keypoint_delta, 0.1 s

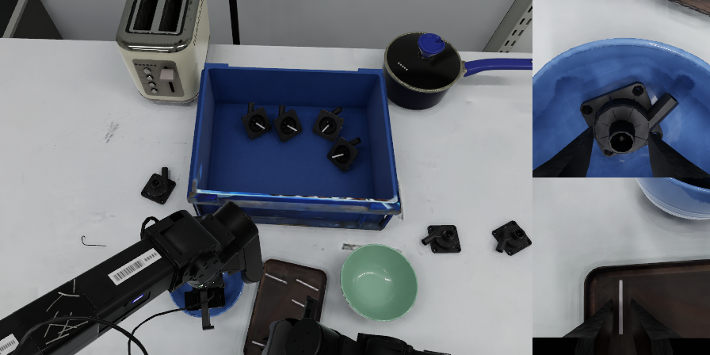R 3 762 62, -62 76 19, 30 0 95, 14. L -106 723 169, -6 99 11, 12 12 -99, 39. Camera 776, 0 90 44, 100 0 0

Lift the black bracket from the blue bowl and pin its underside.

R501503498507501514499501487 L500500499496496540505504464
